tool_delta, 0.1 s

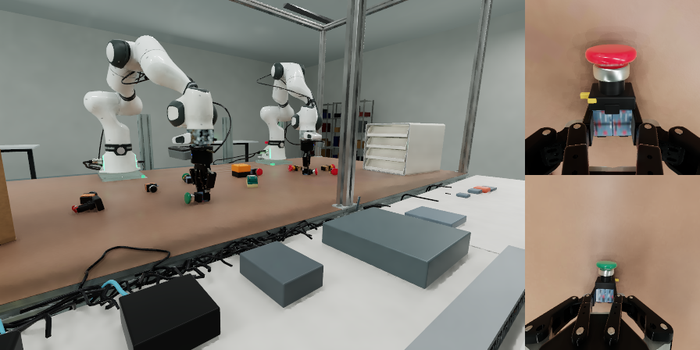R -205 224 865, 0 100 1, -68 0 73, 36. L 248 223 1425, 0 100 0, -31 0 -95, 36. Camera 245, 0 17 99, 100 -1 0

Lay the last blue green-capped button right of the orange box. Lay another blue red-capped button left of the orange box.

R500501500500500500464 L500500500500500500464
